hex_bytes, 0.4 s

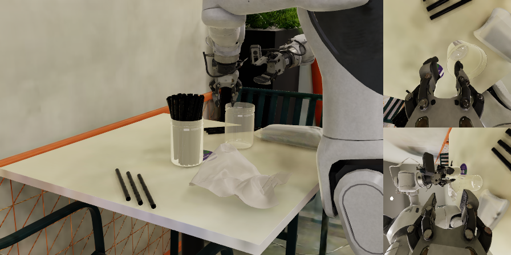R 227 230 1557, -78 27 -56, 14 95 26, 60. L 109 306 1428, 2 96 27, 100 0 -8, 36. Camera 447, 0 26 96, 100 0 0

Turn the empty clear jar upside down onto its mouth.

8008008008008008008097D37F08AF8077FD802B36
